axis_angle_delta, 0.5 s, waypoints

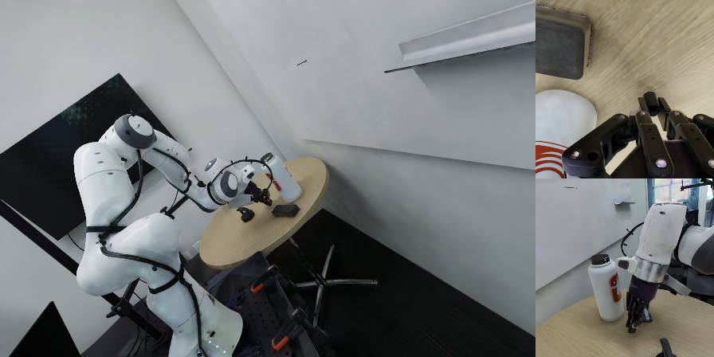R 528 -354 32, 24 -27 -93, 76 65 1, 18. Camera -626 -282 546, 93 -11 -34, -30 -78 -56

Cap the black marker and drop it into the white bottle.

position: 9.4 2.2 8.7; rotation: 0.25 -0.06 0.97 14.1; gripper: 0.0
